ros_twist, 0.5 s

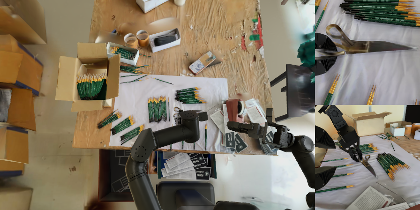R 445 -147 173, 30 81 -50, -18 -47 -87, 35. L 526 101 14, 30 6 -95, -94 -17 -31, 8. Camera 267 240 1149, 29 0 -96, 0 -100 0

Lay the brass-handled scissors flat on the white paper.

right_twist: {linear: {x: 0.000, y: 0.000, z: 0.000}, angular: {x: 0.00, y: 0.00, z: 0.00}}
right_gripper: {position: 0.036}
left_twist: {linear: {x: -0.001, y: 0.001, z: 0.008}, angular: {x: 0.00, y: 0.00, z: -0.01}}
left_gripper: {position: 0.023}
